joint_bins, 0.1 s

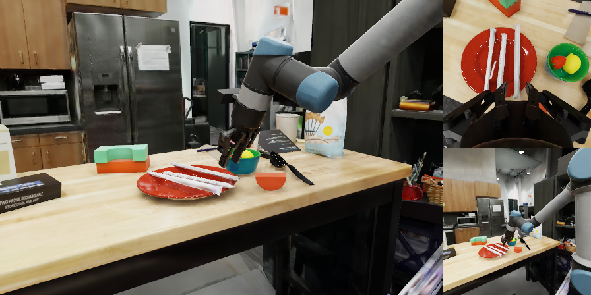R joints -176 -85 125 -155 -89 -3, 517 180 84, 41 6 -91, 13 -99 0, 43. Camera -35 723 292, 71 -66 -23, -68 -73 -1

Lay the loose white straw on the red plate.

128 128 128 128 128 128 180
